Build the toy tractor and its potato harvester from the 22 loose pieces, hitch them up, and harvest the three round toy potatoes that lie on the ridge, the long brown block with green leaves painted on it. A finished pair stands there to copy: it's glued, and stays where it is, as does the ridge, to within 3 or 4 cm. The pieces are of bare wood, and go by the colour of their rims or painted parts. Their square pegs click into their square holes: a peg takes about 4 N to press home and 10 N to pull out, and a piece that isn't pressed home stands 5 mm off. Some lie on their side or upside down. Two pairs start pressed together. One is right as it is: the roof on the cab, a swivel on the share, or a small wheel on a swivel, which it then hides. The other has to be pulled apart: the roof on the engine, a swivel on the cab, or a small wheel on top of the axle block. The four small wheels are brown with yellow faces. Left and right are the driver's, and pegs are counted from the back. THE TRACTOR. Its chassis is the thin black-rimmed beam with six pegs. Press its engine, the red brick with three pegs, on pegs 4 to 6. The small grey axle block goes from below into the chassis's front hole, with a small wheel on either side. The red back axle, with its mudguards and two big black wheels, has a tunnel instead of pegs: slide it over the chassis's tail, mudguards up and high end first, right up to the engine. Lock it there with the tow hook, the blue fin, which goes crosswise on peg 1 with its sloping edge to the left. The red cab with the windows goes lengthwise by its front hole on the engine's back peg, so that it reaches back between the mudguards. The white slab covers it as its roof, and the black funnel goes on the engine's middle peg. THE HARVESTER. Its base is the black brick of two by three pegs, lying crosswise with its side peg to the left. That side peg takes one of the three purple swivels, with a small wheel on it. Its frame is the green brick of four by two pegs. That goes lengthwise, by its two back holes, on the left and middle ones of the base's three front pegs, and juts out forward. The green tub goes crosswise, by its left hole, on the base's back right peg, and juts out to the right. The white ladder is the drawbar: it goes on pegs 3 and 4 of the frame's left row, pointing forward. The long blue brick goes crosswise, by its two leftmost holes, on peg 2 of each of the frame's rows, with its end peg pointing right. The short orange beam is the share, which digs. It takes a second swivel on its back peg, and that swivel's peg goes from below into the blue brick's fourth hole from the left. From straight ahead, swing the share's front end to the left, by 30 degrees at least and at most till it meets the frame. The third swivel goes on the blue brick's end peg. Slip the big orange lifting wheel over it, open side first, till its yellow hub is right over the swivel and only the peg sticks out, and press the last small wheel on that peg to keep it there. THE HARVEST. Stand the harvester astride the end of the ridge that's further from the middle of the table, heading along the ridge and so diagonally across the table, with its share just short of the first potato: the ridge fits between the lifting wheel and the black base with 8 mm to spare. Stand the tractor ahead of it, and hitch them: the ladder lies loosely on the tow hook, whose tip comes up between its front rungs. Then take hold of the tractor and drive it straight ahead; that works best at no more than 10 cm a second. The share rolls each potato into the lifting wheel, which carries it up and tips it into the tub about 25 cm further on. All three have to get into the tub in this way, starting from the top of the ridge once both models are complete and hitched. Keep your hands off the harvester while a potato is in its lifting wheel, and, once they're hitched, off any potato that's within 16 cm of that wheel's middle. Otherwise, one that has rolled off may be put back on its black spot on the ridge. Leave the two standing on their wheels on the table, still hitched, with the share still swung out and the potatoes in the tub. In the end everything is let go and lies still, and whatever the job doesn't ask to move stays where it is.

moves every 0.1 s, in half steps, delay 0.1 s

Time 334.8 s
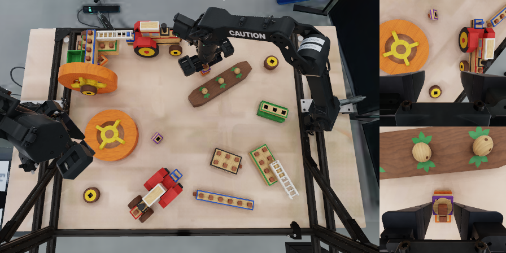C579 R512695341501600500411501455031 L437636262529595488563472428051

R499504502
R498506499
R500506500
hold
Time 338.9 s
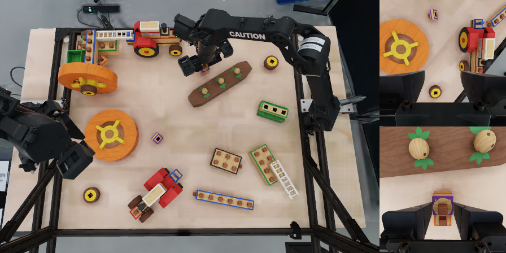C579 R511695342499600501411500455031 L437636262529595488563472428051

R474424467502472501490
R473428459501464502490
R475432457501466502490
R481438457501466502490
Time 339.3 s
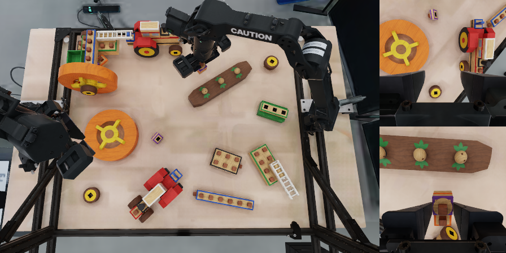C579 R507680335498600501420499439031 L437636262529595488563472428051

R482436455501466502490
R490442457502468501490
R493450460502472501490
R496474478500484500490
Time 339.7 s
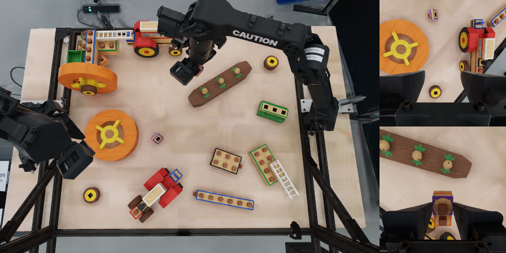C579 R503666326496600502438499422031 L437636262529595488563472428051

R498490493
hold
hold
hold
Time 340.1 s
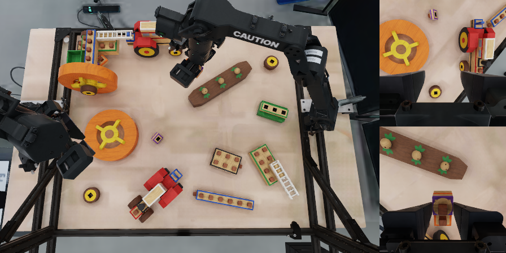C579 R503665325496600501440499420031 L437636262529595488563472428051

R496508491500494500490
R483524466501476498490
R469550435501450498490
R461568405503428497490
R463582383503416497490
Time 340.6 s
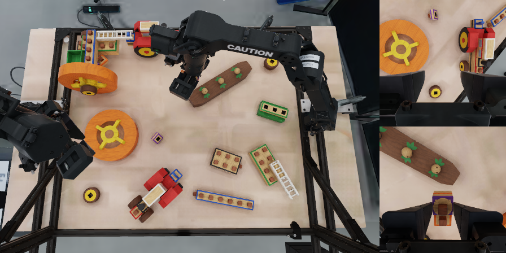C579 R499672316497600501459499409031 L437636262529595488563472428051

R471586371503410497490
R483586372501412496490
R493576383501420496490
R502562409501436496490
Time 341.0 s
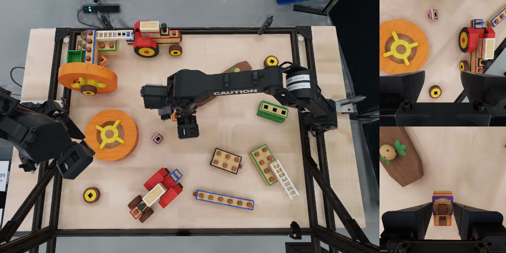C579 R495688291499600500519500402031 L437636262529595488563472428051

R504538445500460500490
R502516478500484500490
R501504496
hold
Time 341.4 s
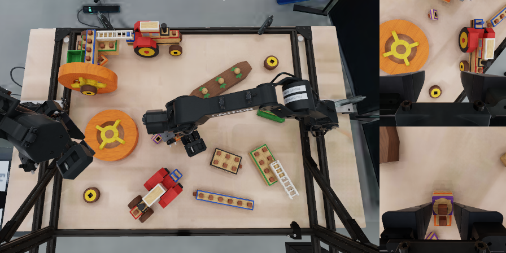C579 R495695282500600499542500409031 L437636262529595488563472428051

hold
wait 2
R500504500
R498508499501498502490
R500510500
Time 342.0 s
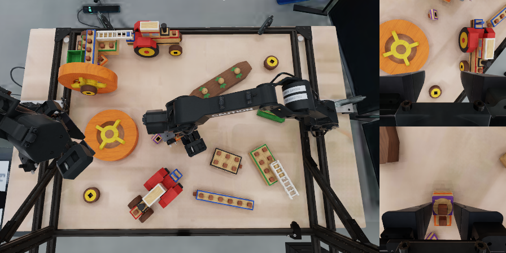C579 R495695282500600499542499409031 L437636262529595488563472428051

R500510500
R500508500502498501490
R500508500
R500510500501498502490
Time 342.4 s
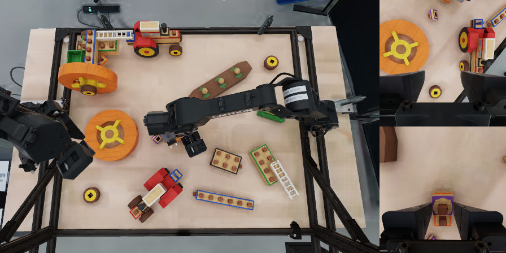C579 R495697281499600501543501410031 L437636262529595488563472428051

R500510500
R499508502
R500504500
hold
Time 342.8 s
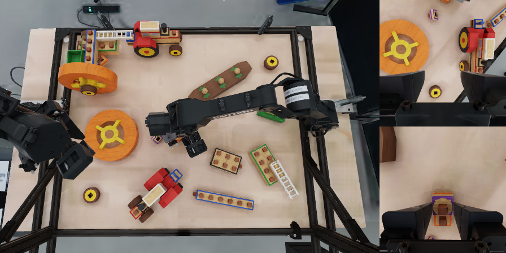C579 R495698281498600501543501410031 L437636262529595488563472428051

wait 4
R500502500500500500525
R500502500500498500525
R500502500500500500522
R500498500500500500505
hold
